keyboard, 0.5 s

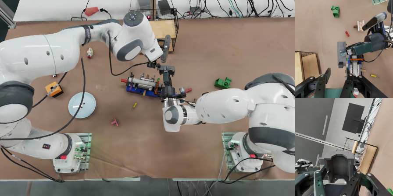R 95 835 465, -4 -9 100, 28 95 9, 67. L 34 757 475, 26 96 12, -21 18 -96, 43. Camera 1055, -2 94 33, 100 2 0

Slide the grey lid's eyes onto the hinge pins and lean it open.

R> r1 x40 L> f1
